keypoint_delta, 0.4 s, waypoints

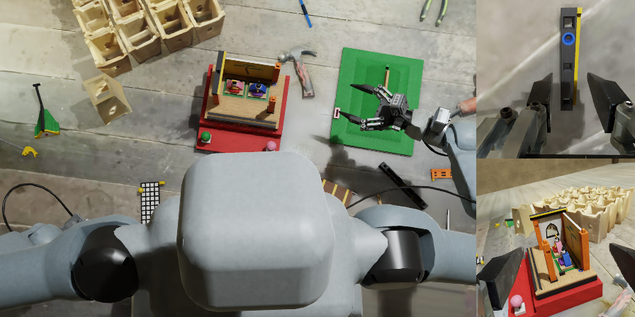R 276 1247 365, -90 19 40, 43 9 90, 80. L -443 1483 0, 0 100 0, 72 0 -70, 31. Camera 1544, 0 99 17, 100 0 0

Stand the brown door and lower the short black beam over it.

R500500500498500496502500504 L496541496505499499499499505
